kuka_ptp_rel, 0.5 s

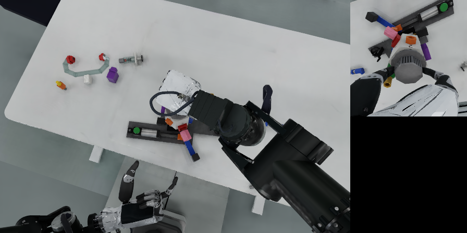R joints 108 -7 -32 72 -84 -2 14, 414 52 193, 14 -2 -99, 18 98 0, 44, tips 0 96 197, -1 169 206, -11 117 143, -31 122 144, -48 129 144. L joints 11 22 -26 -105 -64 -20 16, 246 41 166, 98 -6 19, 1 -95 -32, 93, tips 25 75 196, 26 190 207, 31 119 145, 50 121 142, 66 128 140. Camera 241 -21 760, 25 12 -96, 36 -93 -2

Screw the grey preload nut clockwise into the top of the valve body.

R: PTP_REL {A1 -0.29, A2 -0.07, A3 4.39, A4 4.32, A5 16.00, A6 9.35, A7 -17.06}
R: GRIP(0.0)
L: GRIP(95.0)
